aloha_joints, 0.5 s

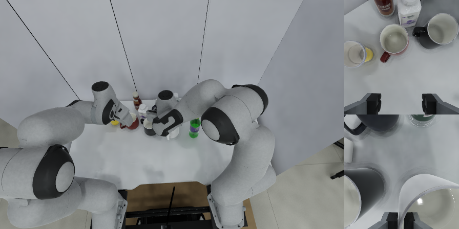R joints 19 15 17 -140 -2 156 94, 398 -6 112, -1 7 -100, -21 -97 -7, 6. L joints -10 -16 1 -156 0 139 68, 384 239 214, -1 0 -100, -53 -85 1, 46. Camera -151 -41 1105, 53 -1 -85, -6 -100 -2
[-0.181, -0.282, 0.018, -2.715, -0.005, 2.420, 1.188, 0.59, 0.324, 0.259, 0.295, -2.437, -0.034, 2.720, 1.637, 0.08]

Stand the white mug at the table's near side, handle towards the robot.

[-0.226, -0.171, 0.034, -2.659, -0.049, 2.462, 1.345, 0.62, 0.333, 0.138, 0.372, -2.627, -0.007, 2.799, 1.550, 0.00]
